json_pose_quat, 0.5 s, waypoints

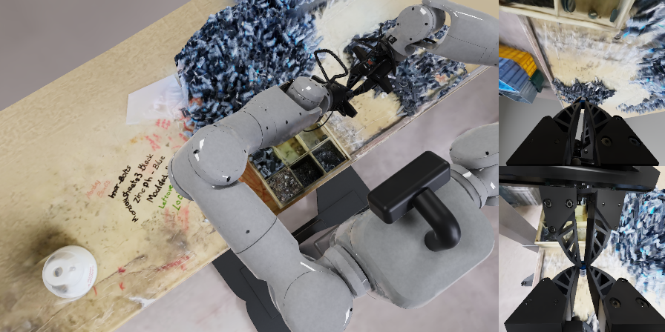R 323 -233 132, 1 53 -85, 100 -1 0, 10. L 324 -210 142, -1 -71 -70, 98 13 -14, 14. Camera 111 250 1176, 18 -12 -98, -57 -82 -1
{"right": {"position": [0.323, -0.233, 0.132], "rotation": [0.193, -0.684, -0.676, -0.195], "gripper": 0.010}, "left": {"position": [0.324, -0.210, 0.142], "rotation": [0.243, 0.589, 0.710, -0.300], "gripper": 0.014}}

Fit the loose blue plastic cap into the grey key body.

{"right": {"position": [0.323, -0.230, 0.133], "rotation": [0.195, -0.682, -0.677, -0.197], "gripper": 0.000}, "left": {"position": [0.324, -0.209, 0.143], "rotation": [0.244, 0.590, 0.709, -0.300], "gripper": 0.025}}
